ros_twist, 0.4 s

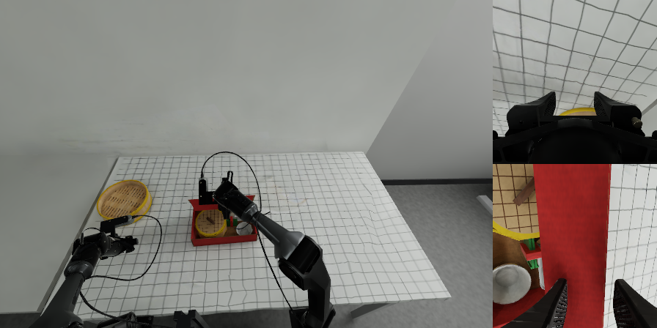R 377 -13 208, 49 6 -87, 87 3 49, 33. L 244 365 111, 35 10 -93, -26 96 0, 54. Camera -94 -61 910, 68 -4 -73, -4 -100 2

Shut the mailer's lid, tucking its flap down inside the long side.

right_twist: {linear: {x: -0.046, y: -0.002, z: -0.030}, angular: {x: 0.02, y: -0.14, z: 0.01}}
right_gripper: {position: 0.026}
left_twist: {linear: {x: 0.000, y: 0.000, z: 0.000}, angular: {x: 0.00, y: 0.00, z: 0.00}}
left_gripper: {position: 0.054}
